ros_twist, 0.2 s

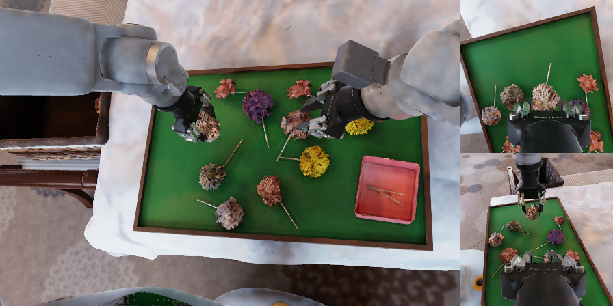R 424 -55 255, 4 65 -76, 100 -7 -1, 32. L 416 150 160, 3 -4 -100, 100 -6 3, 51. Camera 177 -186 914, 23 34 -91, 23 -93 -28

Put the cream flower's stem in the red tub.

right_twist: {linear: {x: 0.000, y: 0.000, z: 0.000}, angular: {x: 0.00, y: 0.00, z: 0.00}}
right_gripper: {position: 0.033}
left_twist: {linear: {x: 0.026, y: -0.139, z: 0.091}, angular: {x: -0.18, y: -0.06, z: 0.66}}
left_gripper: {position: 0.009}
